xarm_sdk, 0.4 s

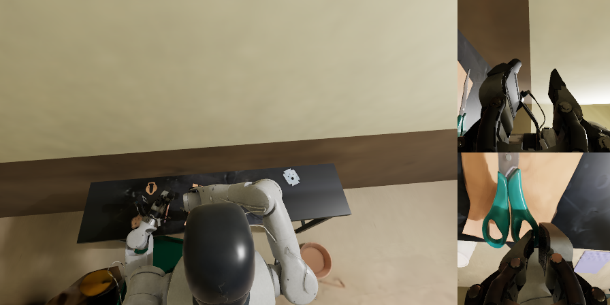R 305 89 48, 0 0 -100, 13 -99 0, 5. L 402 240 179, 89 -46 -1, 3 3 100, 29. Camera 51 -32 1182, 47 -3 -88, -8 -100 -1
right.set_servo_cartesian([304.8, 89.1, 48.5, -180.0, 0.0, 7.5])
right.set_gripper_position(33)
left.set_servo_cartesian([402.1, 240.1, 179.2, 90.7, 2.2, 62.4])
left.set_gripper_position(204)

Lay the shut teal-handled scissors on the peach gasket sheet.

right.set_servo_cartesian([302.6, 94.4, 29.3, -179.9, 0.1, 7.1])
right.set_gripper_position(0)
left.set_servo_cartesian([402.5, 241.5, 178.9, 90.7, 2.2, 62.6])
